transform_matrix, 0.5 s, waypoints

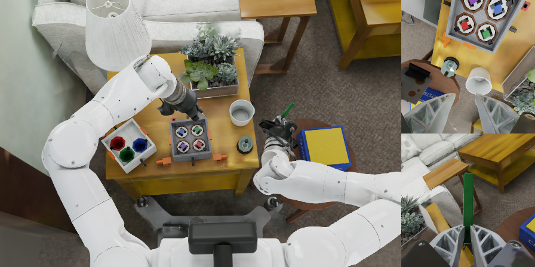R 469 -248 244, 80 -27 -53, -49 -80 -34, 10. L 508 22 269, 2 -45 -90, 91 39 -17, 25. Camera -11 26 1423, 35 0 -94, -4 -100 -1
right matrix: 0.336 -0.493 0.803 0.469 -0.533 -0.802 -0.269 -0.248 0.777 -0.337 -0.532 0.244; gripper: 0.010
left matrix: -0.422 0.906 0.018 0.508 0.808 0.386 -0.445 0.022 -0.410 -0.174 -0.895 0.269; gripper: 0.025

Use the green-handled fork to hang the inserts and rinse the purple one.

right matrix: 0.304 -0.301 0.904 0.472 -0.402 -0.901 -0.165 -0.184 0.863 -0.313 -0.395 0.238; gripper: 0.000
left matrix: -0.345 0.938 -0.030 0.509 0.842 0.296 -0.451 0.000 -0.414 -0.181 -0.892 0.279; gripper: 0.026
